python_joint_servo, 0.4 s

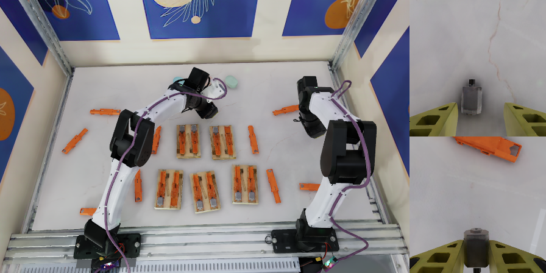R joints -3 106 76 -52 24 71, 363 -399 70, 10 -41 -91, -97 -25 0, 19. L joints -31 140 117 -34 10 25, 502 -28 35, 37 -42 -83, -83 -55 -9, 35. Camera -178 -4 954, 51 0 -86, -3 -100 -2
right.servo_j([-0.059, 1.845, 1.325, -0.903, 0.423, 1.234])
right.gripper.move(0.019)
left.servo_j([-0.539, 2.450, 2.042, -0.591, 0.178, 0.438])
left.gripper.move(0.035)

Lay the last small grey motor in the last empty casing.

right.gripper.move(0.006)
left.servo_j([-0.534, 2.449, 2.030, -0.544, 0.163, 0.433])
left.gripper.move(0.036)
